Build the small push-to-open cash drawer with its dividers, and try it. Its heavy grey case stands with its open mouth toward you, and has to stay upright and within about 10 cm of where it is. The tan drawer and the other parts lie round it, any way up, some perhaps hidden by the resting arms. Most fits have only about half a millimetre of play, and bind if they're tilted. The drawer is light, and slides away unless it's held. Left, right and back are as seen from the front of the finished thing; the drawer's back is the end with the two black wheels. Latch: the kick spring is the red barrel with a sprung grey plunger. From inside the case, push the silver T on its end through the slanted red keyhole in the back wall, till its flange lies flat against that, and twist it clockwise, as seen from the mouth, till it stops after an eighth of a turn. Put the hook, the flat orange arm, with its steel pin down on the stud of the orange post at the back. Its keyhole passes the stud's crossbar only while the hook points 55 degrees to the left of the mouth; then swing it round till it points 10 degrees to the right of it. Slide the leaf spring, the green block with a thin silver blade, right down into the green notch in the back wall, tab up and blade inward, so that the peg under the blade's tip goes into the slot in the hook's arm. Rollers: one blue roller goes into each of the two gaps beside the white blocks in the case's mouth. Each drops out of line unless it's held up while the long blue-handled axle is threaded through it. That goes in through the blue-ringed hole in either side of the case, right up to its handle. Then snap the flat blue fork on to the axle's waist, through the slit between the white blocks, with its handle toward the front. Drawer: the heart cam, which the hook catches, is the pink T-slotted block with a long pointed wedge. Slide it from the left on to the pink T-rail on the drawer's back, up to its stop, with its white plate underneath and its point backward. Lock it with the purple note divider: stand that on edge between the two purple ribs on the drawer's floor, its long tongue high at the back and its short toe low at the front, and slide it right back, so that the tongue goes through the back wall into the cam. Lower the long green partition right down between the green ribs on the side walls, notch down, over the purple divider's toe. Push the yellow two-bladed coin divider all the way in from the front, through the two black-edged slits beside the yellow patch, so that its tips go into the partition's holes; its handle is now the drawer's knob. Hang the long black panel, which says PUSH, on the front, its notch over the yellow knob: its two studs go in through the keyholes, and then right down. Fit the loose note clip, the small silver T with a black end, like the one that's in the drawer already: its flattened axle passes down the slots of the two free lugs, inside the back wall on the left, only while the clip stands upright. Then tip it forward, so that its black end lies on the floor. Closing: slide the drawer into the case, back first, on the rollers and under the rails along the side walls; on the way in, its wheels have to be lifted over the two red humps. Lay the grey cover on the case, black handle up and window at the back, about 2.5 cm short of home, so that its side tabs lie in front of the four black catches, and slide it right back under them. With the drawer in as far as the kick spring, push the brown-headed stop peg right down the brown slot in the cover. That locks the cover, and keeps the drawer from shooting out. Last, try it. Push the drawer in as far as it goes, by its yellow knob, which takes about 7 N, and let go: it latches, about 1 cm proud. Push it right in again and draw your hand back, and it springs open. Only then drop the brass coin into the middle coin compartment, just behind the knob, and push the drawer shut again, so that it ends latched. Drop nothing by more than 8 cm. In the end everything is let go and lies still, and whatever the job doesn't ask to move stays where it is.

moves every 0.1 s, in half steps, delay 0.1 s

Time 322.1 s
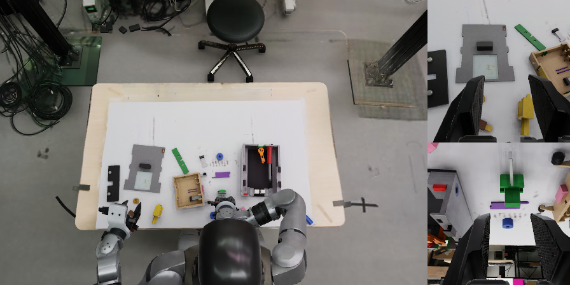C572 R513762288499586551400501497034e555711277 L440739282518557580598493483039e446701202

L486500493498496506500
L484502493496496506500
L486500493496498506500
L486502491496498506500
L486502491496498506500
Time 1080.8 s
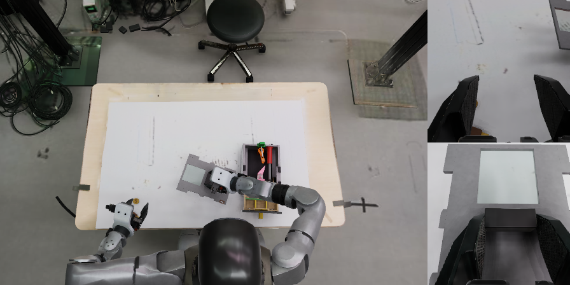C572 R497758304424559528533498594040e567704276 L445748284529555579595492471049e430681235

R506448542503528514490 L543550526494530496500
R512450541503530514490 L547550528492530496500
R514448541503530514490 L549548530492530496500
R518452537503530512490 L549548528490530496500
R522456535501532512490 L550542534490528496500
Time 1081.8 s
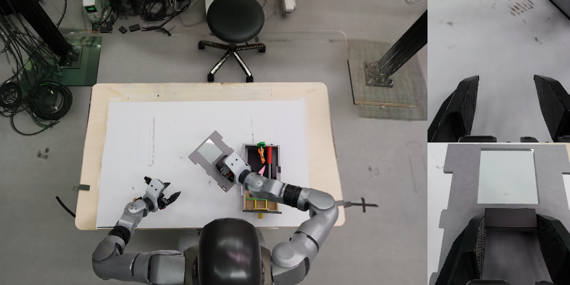C572 R509747317441555559571500571040e574700273 L471767298565556552573475436049e435709241

R533466524502532508490 L558510541488524495500
R535468522502532508490 L558506539488522495500
R537470520502532508490 L562496537486522495500
R539474514500532508490 L562488535484520495500
R539474514500530506490 L562482535486520495500
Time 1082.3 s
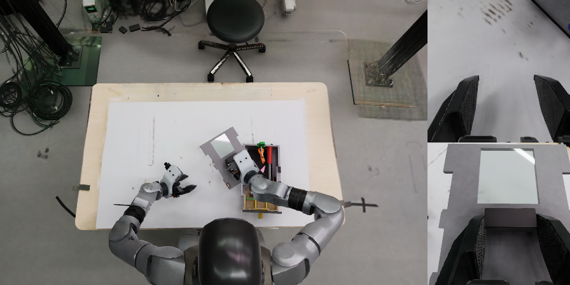C572 R518745319455556570585501553040e577699270 L486771305576557532558464427049e442714254

R541476510500532506490 L565478529484520493500
R542480506500532506490 L563470529484520493500
R542482504500532504490 L563466527484518493500
R542486498500530504490 L561462523484518493500
R546490494500532502490 L567454519482518493500
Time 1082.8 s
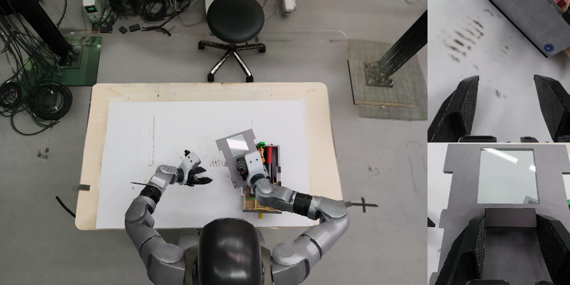C572 R528745319473559576594501533040e581698267 L502767309582557510543451424049e452714267

R546492492500530502490 L563452517484518495500
R545496486500530502490 L565444511484516493500
R547504478498530500490 L568440505482516493500
R543506476498528500490 L562438503482516493500
R535508478500522500490 L558438501484514495500
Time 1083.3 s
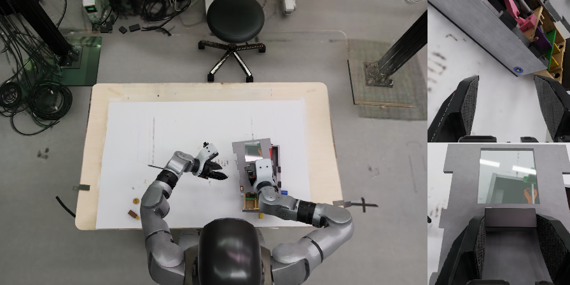C572 R540749313494564576600499509040e583699263 L517758309583554487530438427049e464710277

R527508483502518500490 L548442502486510495500
R521508485504514500490 L544446502490508494500
R518504489504512502490 L540452502492508494500
R512502491504508504490 L534454504494506494500
R506498498504506504490 L524462507496504494500
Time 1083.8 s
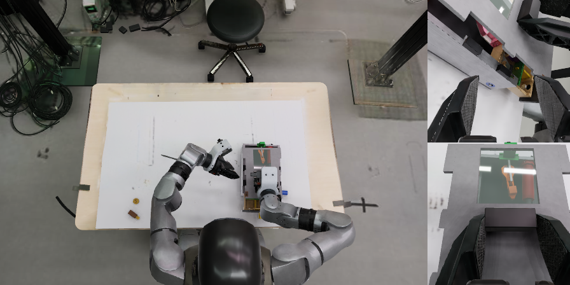C572 R545752308502566575600496500040e584701260 L525752307582553477525431432049e472706281

R502500502504504504490 L514470509500502494500
R502504504 L512474509502502494500
R500508504 L510476510506502496500
R500506506 L511474512506502496500
R498504506 L510474510506502494500
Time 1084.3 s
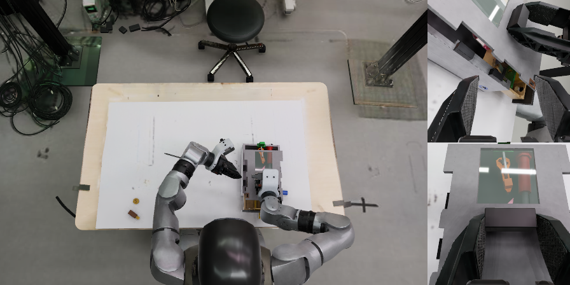C572 R546755307504566575600496498040e584703259 L526751307582552474524429433049e474705282

R500506506 L511476512504500494500
R500506504 L512476509506500494500
R500500506 L511476512506500496500
R498494506 L510474510506502494500
R496492506 L512476509504500494500
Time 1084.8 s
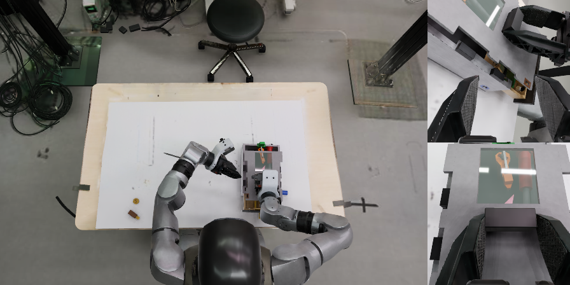C572 R547757307504566575600496498040e584704259 L526751307581552475524430433049e474705282

R496492506 L512474509504500494500
R496492506 L512474509504502494500
R498492506 L512474509504502494500
R498494504 L511476512504500494500
R500496504 L513476511506500494500
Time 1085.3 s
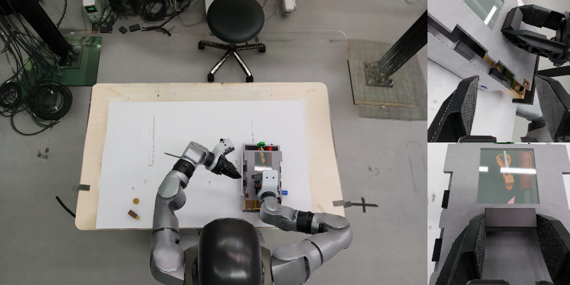C572 R546757307504565576600497497040e583704259 L526751307582552474524429434049e474705282

R500496502 L512474509506502494500
L512474509506502494500
L512474509506502494500
L510474510506500494500
L510476510506500494500
L512476509504500494500
L514476509504500494500
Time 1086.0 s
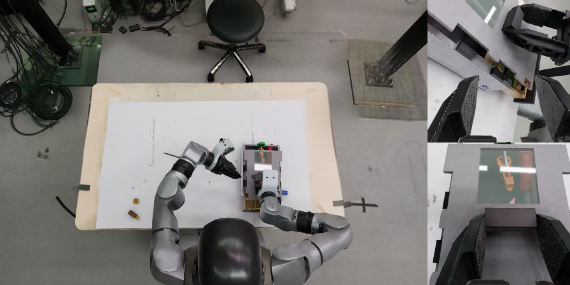C572 R546756308504565576600497497040e583704259 L526751307581552475524430433049e474705282

L512474509504500494500
L510474510504500494500
L512474509504500494500
L513474511504500492500
L512474509504500492500
